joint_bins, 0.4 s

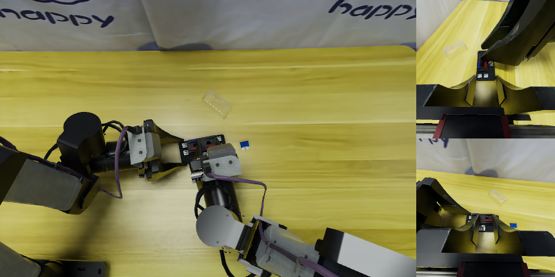R joints 69 120 37 69 55 12, 269 21 48, 96 23 -14, 23 -97 -1, 32. L joints -19 113 20 67 57 22, 256 80 18, 19 -95 -24, -98 -20 0, 50. Camera 143 11 629, 23 2 -97, 3 -100 -1

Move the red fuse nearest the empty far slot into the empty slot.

128 127 127 127 128 128 97 127 128 128 129 128 128 102
